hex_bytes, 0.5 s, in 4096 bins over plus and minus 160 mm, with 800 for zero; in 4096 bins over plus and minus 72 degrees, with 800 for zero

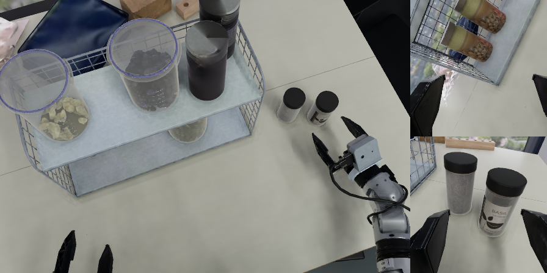R 255 772 296, -45 19 87, 87 -12 48, 65. L -202 735 66, 2 23 97, 52 83 -20, 79. Camera 846, 0 94 34, 100 0 0

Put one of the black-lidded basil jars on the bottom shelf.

7D98927EB7D57ED87B2D37BE7DF7968017DC7DA007
